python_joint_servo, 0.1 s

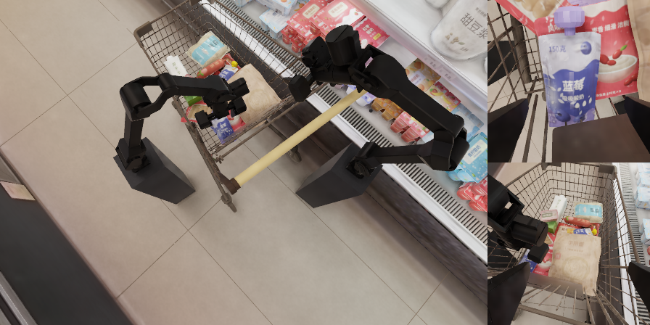R joints 1 70 75 -46 -1 0, 215 -125 481, 46 60 -65, 79 -61 -1, 85. L joints -4 117 70 -44 0 -85, 186 105 169, 0 1 -100, 45 -89 -1, 78. Camera -225 16 1149, 24 0 -97, 3 -100 1
right.servo_j([0.010, 1.219, 1.302, -0.794, -0.011, 0.001])
right.gripper.move(0.085)
left.servo_j([-0.077, 2.038, 1.223, -0.761, -0.005, -1.478])
left.gripper.move(0.078)

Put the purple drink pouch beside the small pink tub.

right.gripper.move(0.086)
left.servo_j([-0.077, 2.049, 1.216, -0.743, -0.005, -1.481])
